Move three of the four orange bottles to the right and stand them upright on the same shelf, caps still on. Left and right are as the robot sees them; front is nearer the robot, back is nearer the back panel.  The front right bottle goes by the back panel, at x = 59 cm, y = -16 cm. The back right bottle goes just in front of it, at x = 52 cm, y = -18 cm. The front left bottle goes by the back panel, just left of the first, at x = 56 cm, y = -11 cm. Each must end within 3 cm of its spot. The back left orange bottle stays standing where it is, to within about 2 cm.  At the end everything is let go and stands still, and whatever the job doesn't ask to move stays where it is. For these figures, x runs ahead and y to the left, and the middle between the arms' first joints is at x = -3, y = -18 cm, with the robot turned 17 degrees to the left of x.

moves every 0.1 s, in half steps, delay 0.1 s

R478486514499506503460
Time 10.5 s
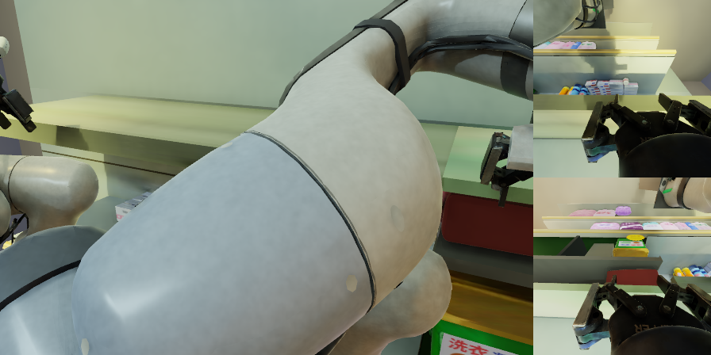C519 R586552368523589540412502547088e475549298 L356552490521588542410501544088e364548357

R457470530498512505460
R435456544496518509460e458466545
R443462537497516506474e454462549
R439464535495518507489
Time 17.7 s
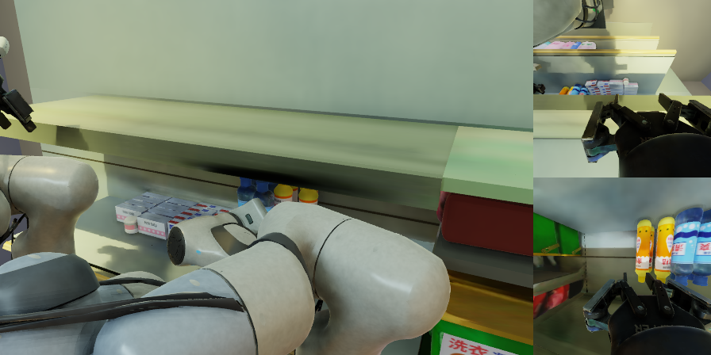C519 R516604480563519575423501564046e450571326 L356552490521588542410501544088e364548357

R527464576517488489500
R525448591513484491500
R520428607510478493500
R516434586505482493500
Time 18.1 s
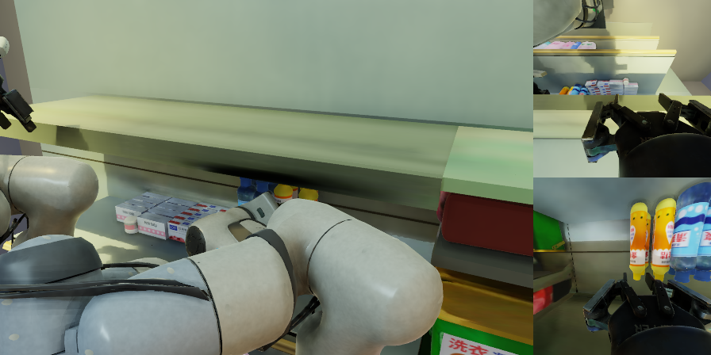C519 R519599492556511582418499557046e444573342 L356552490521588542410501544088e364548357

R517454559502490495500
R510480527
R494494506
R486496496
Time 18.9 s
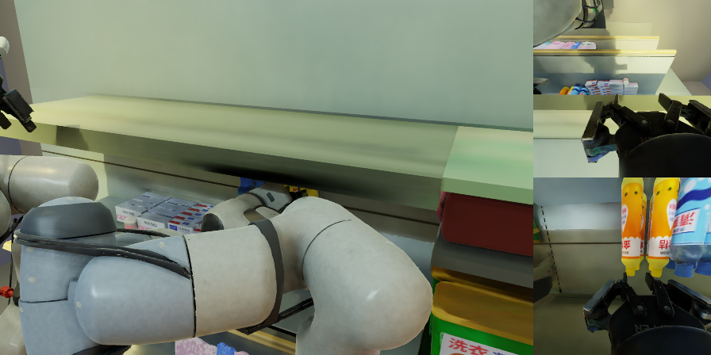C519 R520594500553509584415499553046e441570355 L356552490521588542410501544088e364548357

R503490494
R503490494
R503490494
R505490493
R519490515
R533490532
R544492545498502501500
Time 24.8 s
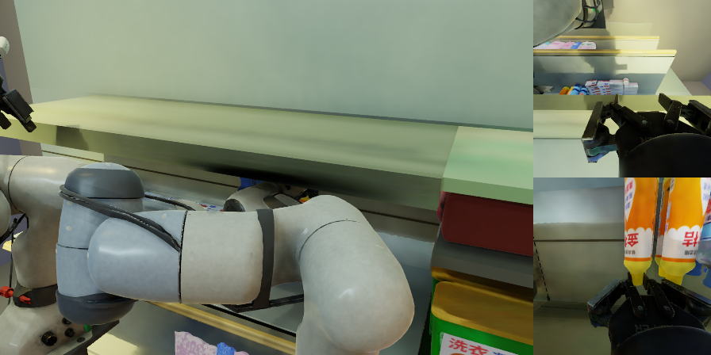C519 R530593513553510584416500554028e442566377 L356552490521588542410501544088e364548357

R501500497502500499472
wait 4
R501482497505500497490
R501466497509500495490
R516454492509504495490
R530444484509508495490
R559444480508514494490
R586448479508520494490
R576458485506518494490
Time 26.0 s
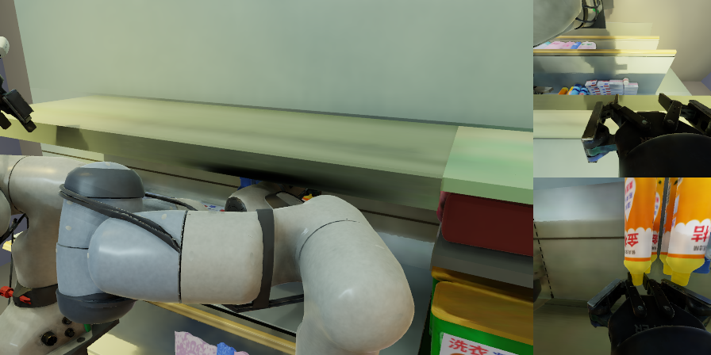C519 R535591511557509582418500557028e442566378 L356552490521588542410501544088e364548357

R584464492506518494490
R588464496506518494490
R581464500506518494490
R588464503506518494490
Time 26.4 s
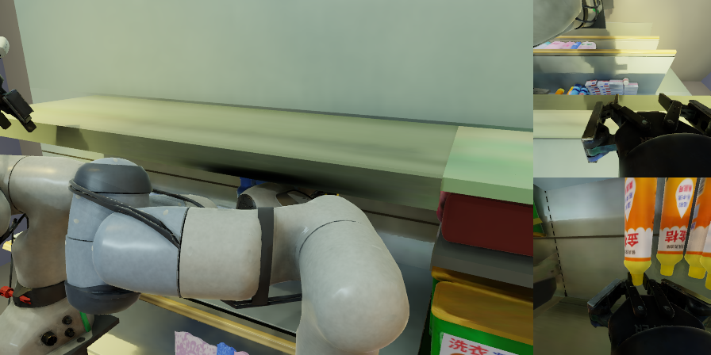C519 R548590509564510576423500564028e443566383 L356552490521588542410501544088e364548357

R584464510506518494490
R570466513506516494490
R559466517505514493490
R549466519505510493490e515514537
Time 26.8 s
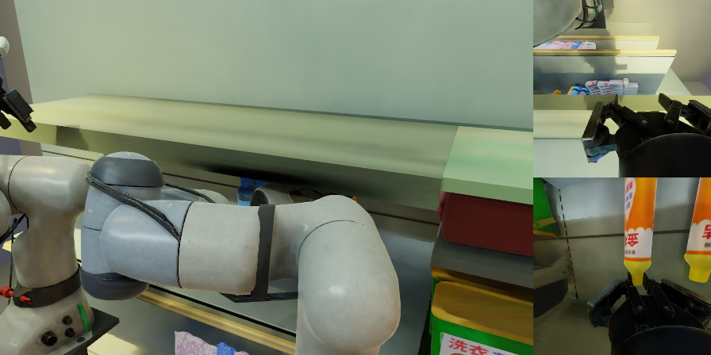C519 R559590509570510571429499570028e446566390 L356552490521588542410501544088e364548357

R532466517505506493490e511514526
R521476514505504493490
R510484510506504494490
R504490507508502494490
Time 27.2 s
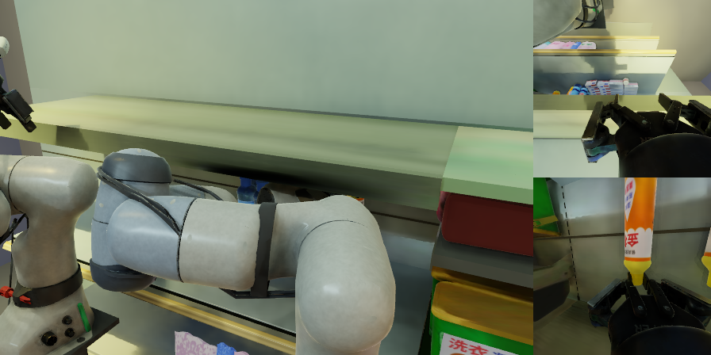C519 R563591510572510569431500572028e447566394 L356552490521588542410501544088e364548357

R501492506508502494490
R503490505507502492490
R505488504509502491490
R505494504507502492490
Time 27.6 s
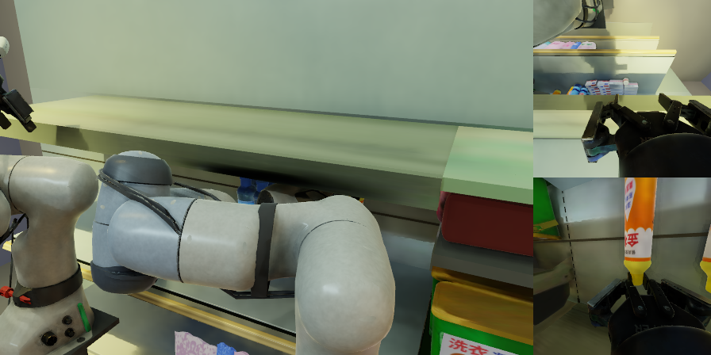C519 R562593510572510569431500572028e447567394 L356552490521588542410501544088e364548357

R505496504507502492490e502542499
R503500505504502495490
R503502505499502498490
R504502507
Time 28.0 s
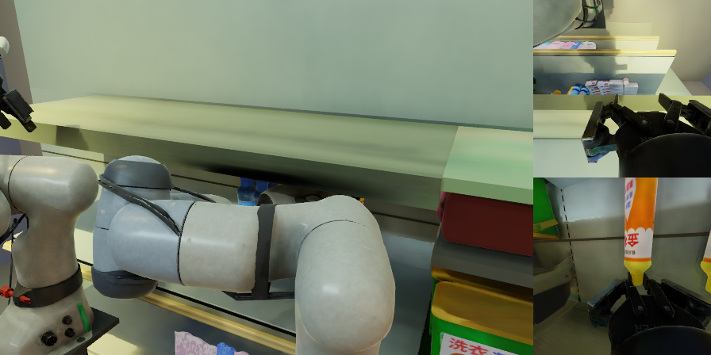C519 R562593510572509569431500572028e447569394 L356552490521588542410501544088e364548357

R505502504
R506502503
R506502503
R506502503
R506502503
R506502503
R506502503
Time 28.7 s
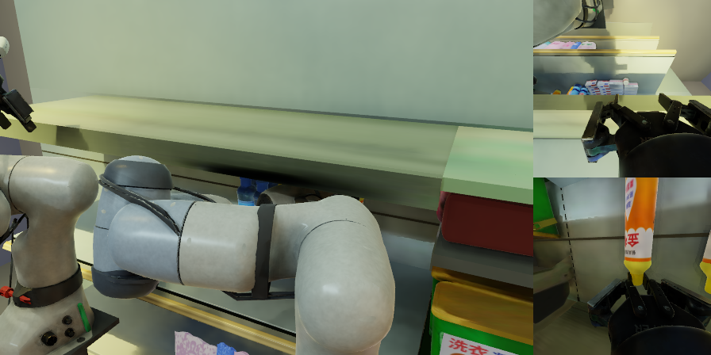C519 R562593511572509569431501572028e447569394 L356552490521588542410501544088e364548357

R505502502
hold
hold
hold
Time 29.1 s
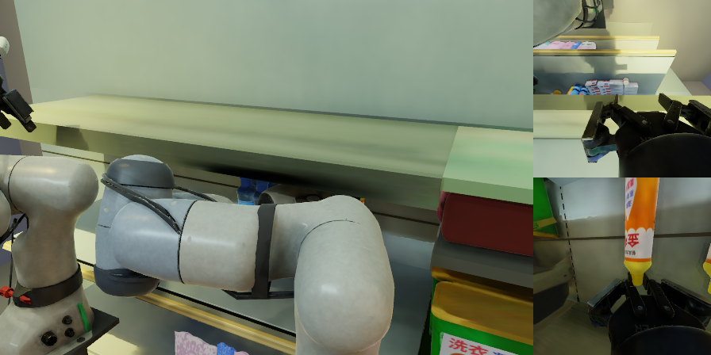C519 R563593511572509568431501573028e448568395 L356552490521588542410501544088e364548357

R496502497
R496502497
R496502497
R496502497
R497502499
R497502499
R496502497500498500518
R494502497500498500518
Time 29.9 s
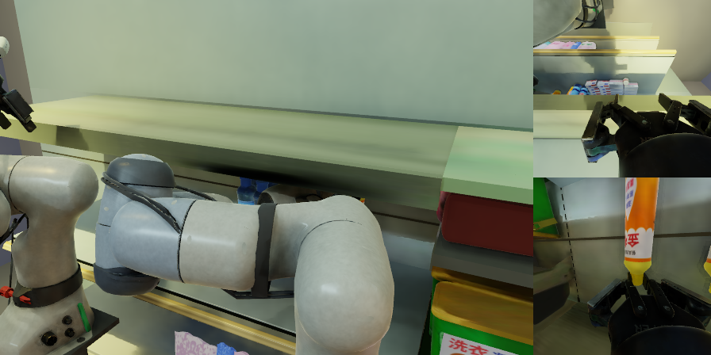C519 R563593511573509568431500573028e448568395 L356552490521588542410501544088e364548357

R484502486500496500518
R473500476500496500512
R451494458502490499500
R430490440502486499500
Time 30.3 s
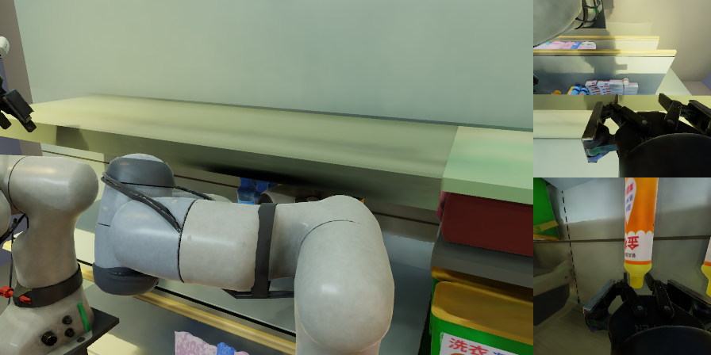C519 R562594510572510569431500572045e447568393 L356552490521588542410501544088e364548357

R428488436502486499500
R417488438500486500500
R409486448500484500500
R410486457500482500500
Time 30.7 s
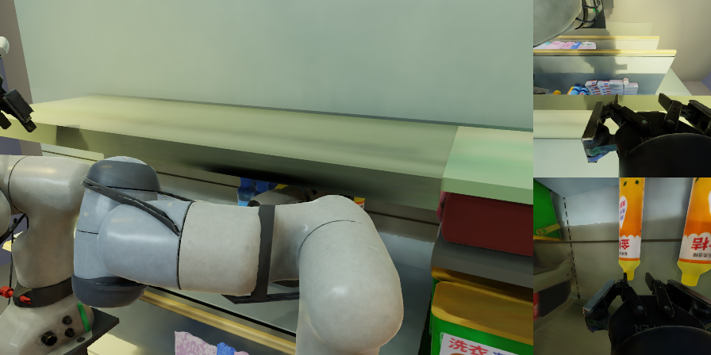C519 R550594504567510574426500567045e443566383 L356552490521588542410501544088e364548357

R405486466502480499500
R405486474502480499500
R408486481502480499500
R407486486502478499500
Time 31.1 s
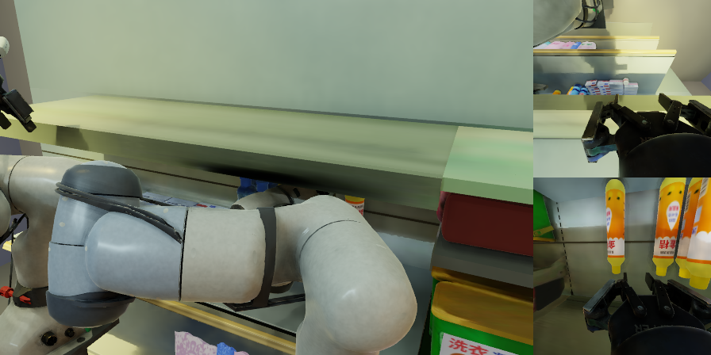C519 R536594502559510580420500560045e441564371 L356552490521588542410501544088e364548357

R405486487502478499500
R408486490502480499500
R411486490502480499500
R418486491502482499500
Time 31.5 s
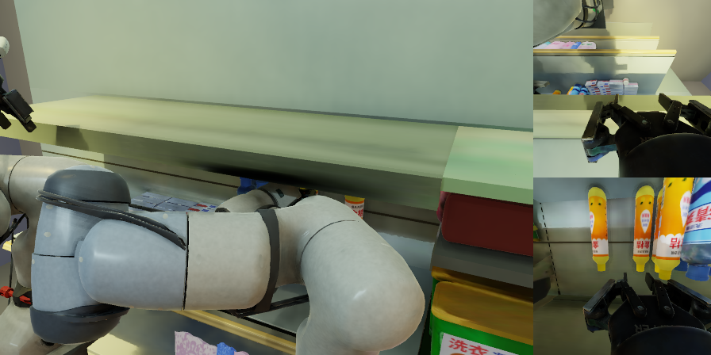C519 R523594502551511585414500551045e441563364 L356552490521588542410501544088e364548357

R428486493502484499500
R441486495503486501500
R461486496503490501500
R467486497503490501500
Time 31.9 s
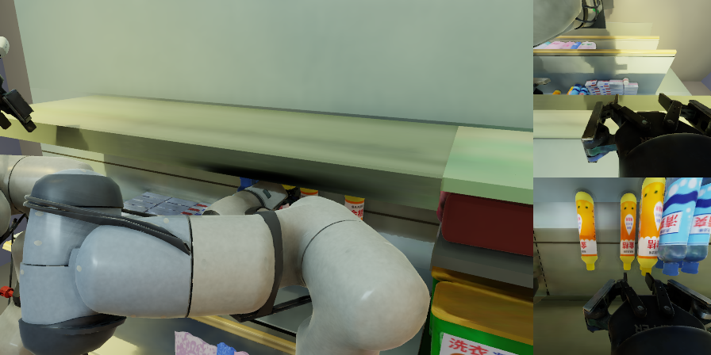C519 R514594502546511588411500546045e441563359 L356552490521588542410501544088e364548357

R468486499502492499500
R466486500502492499500e501502481
R466486500502492499500
R466486500502492499500
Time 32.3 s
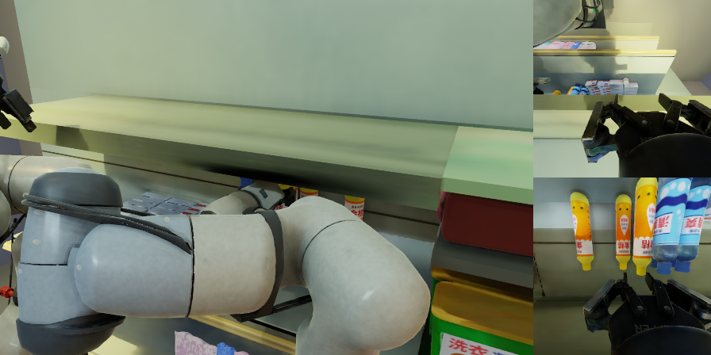C519 R511594503544511589410500544045e441562358 L356552490521588542410501544088e364548357

R469486501502492499500
R469486501502492499500
R473486501502492499500
R478486501502494499500
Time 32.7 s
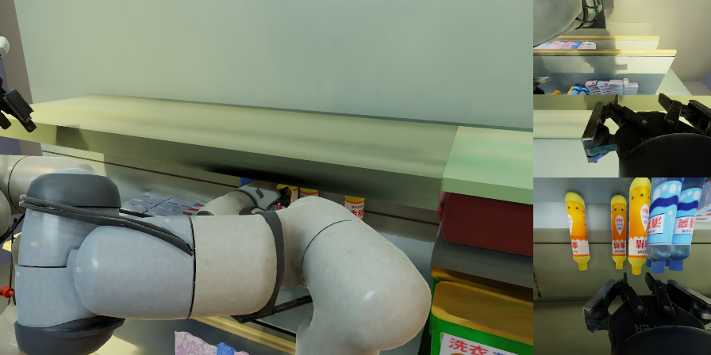C519 R508594503542511590409500542045e441562357 L356552490521588542410501544088e364548357

R483488498502494499500
R485488497
R486488496
R487488498
R487488498
R487488498
R487488498
R487488498
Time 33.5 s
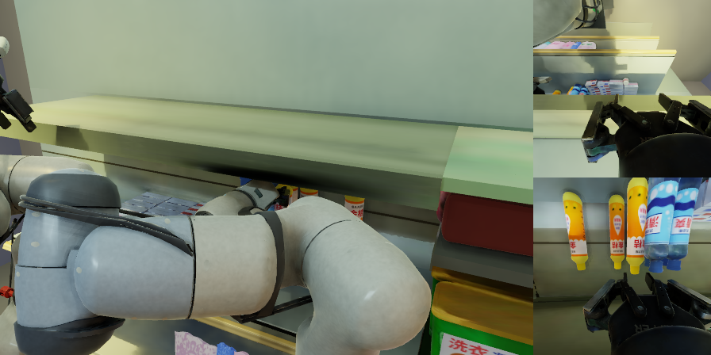C519 R507593503541511591409499541045e441562357 L356552490521588542410501544088e364548357

R489490497
R493494495
R499498494
R502500492
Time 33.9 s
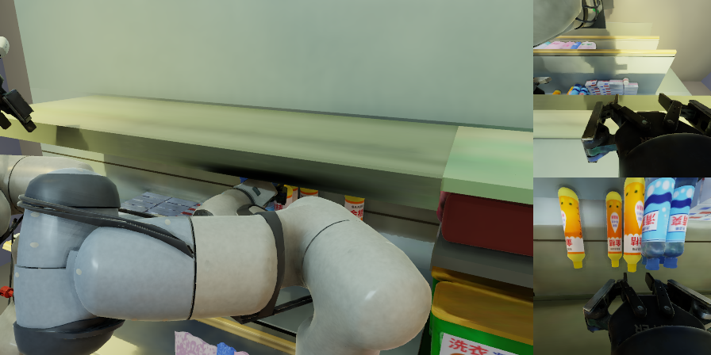C519 R505592504539510591408500540045e441562356 L356552490521588542410501544088e364548357

R505502493
R505500493
R505500493
R505500493
R505500493
R505500493
R505500493
R503500494
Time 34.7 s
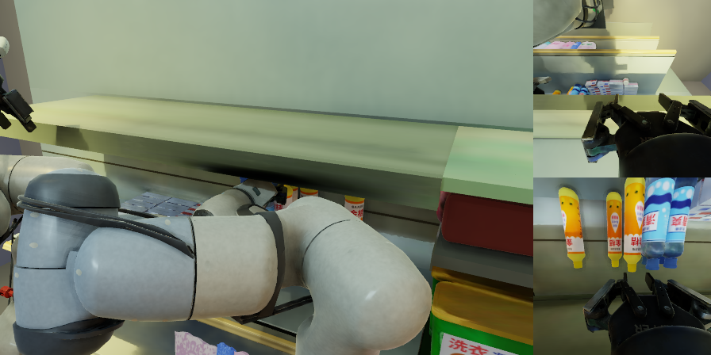C519 R506592503540510591408500540045e441562356 L356552490521588542410501544088e364548357

hold
hold
hold
hold
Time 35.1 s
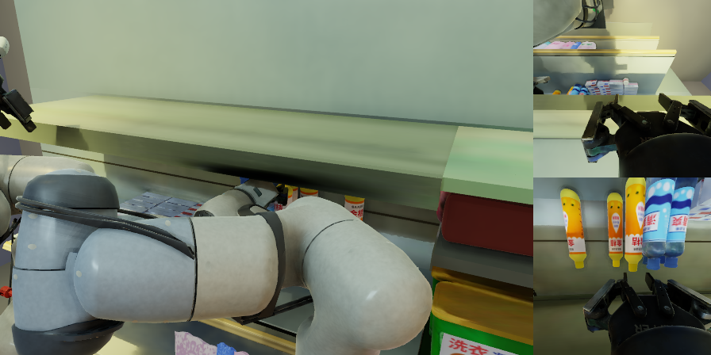C519 R506592502539510591408500540045e441562355 L356552490521588542410501544088e364548357

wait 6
R509500529
R516502552
R517500554
R524500567
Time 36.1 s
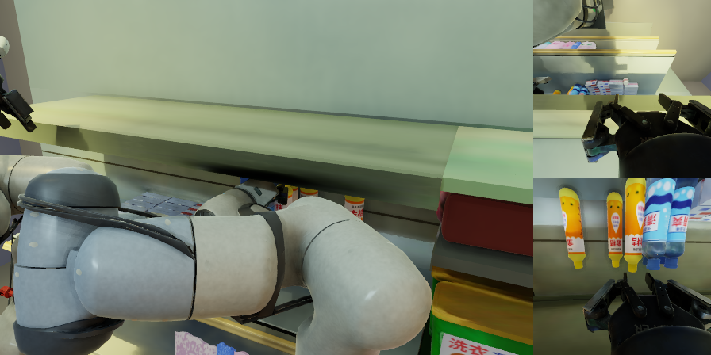C519 R507592505539511591408500540045e441561359 L356552490521588542410501544088e364548357

R525500568
R521502566
R516502555e504510563
R512502548e505510552
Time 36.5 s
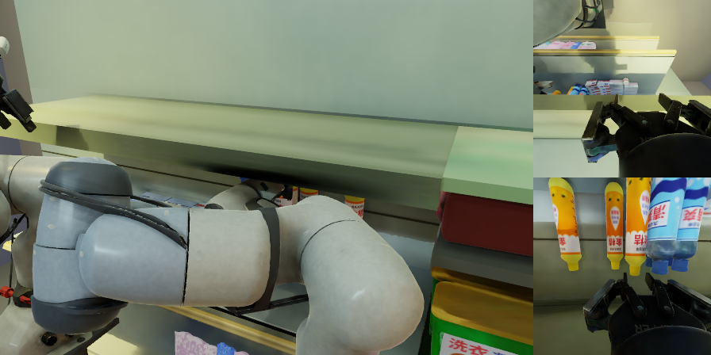C519 R510592512540511591408500540045e441561368 L356552490521588542410501544088e364548357

R508500541
R508498536
R507498535
R509498534
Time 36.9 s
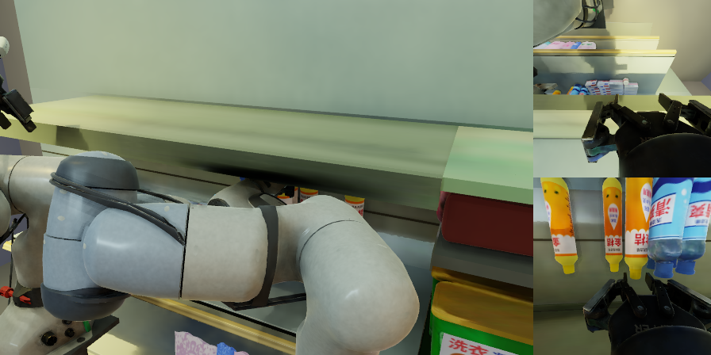C519 R511592516540511591408500540045e441561373 L356552490521588542410501544088e364548357

R510498536
R509500534
R507500530
R506500524
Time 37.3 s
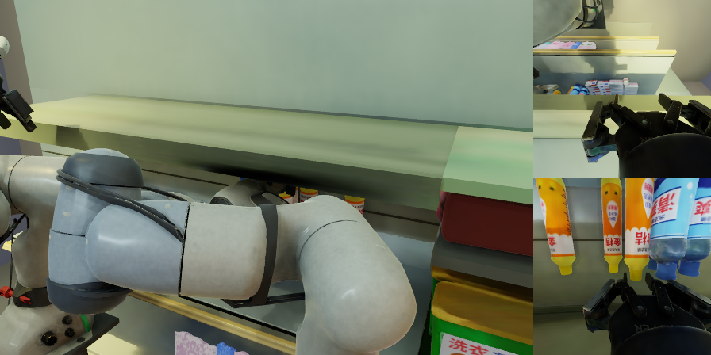C519 R512592518540512591408499540045e442561375 L356552490521588542410501544088e364548357

R504498520
R502498517
R501498515
R501498515
R503498514
R503498514
R503498514
R503498514
R503498514
R503498514
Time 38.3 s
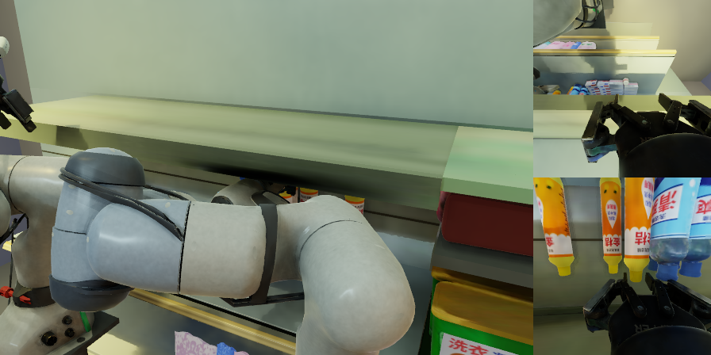C519 R512592519540511591408499540045e442561377 L356552490521588542410501544088e364548357

R502498512
R503498510
R501500506
hold
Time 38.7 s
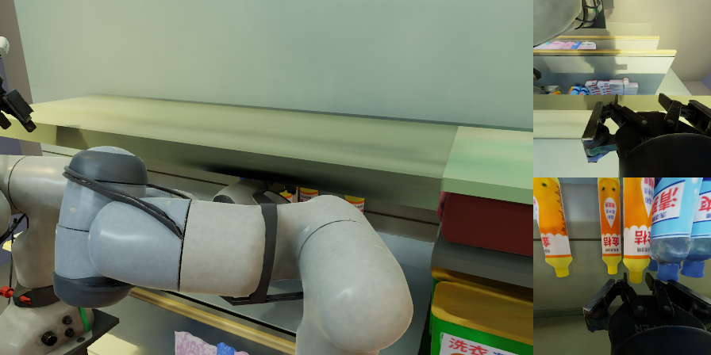C519 R513592521539511591408498540045e442561378 L356552490521588542410501544088e364548357

hold
hold
hold
R500500500502500495460
R499500498501500497460
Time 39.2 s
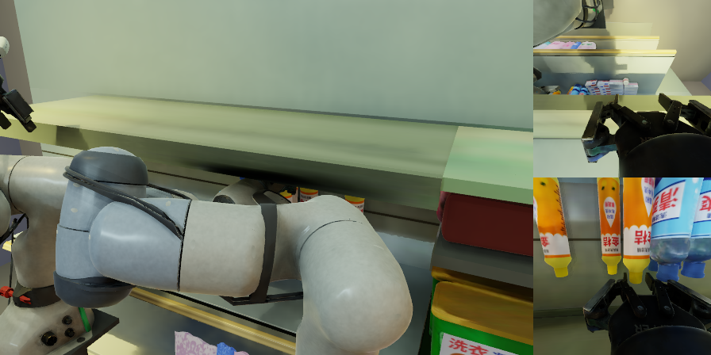C519 R513592521539511591408499540044e442561378 L356552490521588542410501544088e364548357

R499498498501500497460
R499498498502500499471
R499498498500500500472
R499498498500500500472
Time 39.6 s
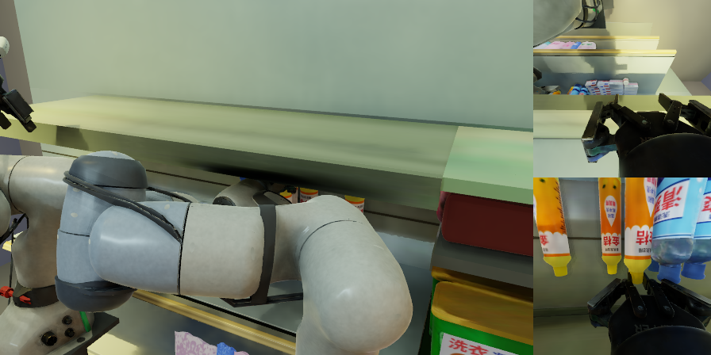C519 R513592521539510591408500539028e442563378 L356552490521588542410501544088e364548357

R499498498500500500472
R499498498
R499498498
R499498498
R499498498
R499482498506500499490
R499464498510500497490
R512454489510504497490
R525442482510506497490
R546446467508514498490
R568454453506520499490
